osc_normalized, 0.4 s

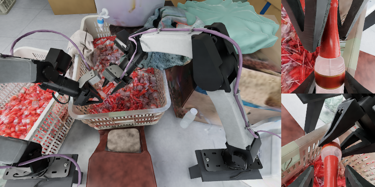R 258 109 460, -49 66 -57, 60 73 33, 38. L 230 151 433, 3 -73 -68, -88 -35 33, 29. Camera -77 13 912, 56 -5 -82, -4 -100 3

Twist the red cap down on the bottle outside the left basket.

[-0.011, 0.012, -0.008, 0.056, 0.028, -0.019, 0.81, -0.008, -0.004, -0.003, -0.002, 0.005, -0.005, 1.00]
